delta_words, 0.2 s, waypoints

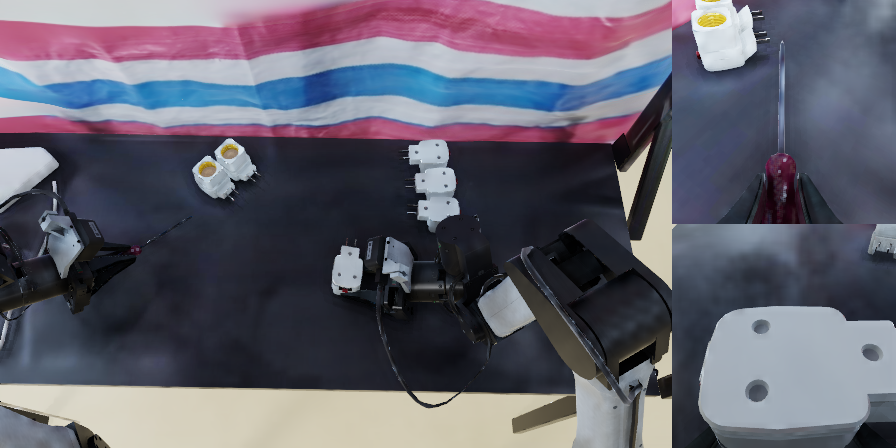R 4 860 279, -94 33 12, 13 -1 99, 42. L -323 810 303, 73 50 47, 56 -4 -83, 16. Camera 877, -2 92 40, 100 2 0

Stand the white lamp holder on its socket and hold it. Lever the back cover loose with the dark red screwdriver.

R right 2 down 10 near 4 tipaway 0 open 20 L left 6 down 38 away 2 tipnear 1 ccw 2 tipleft 3 close 16
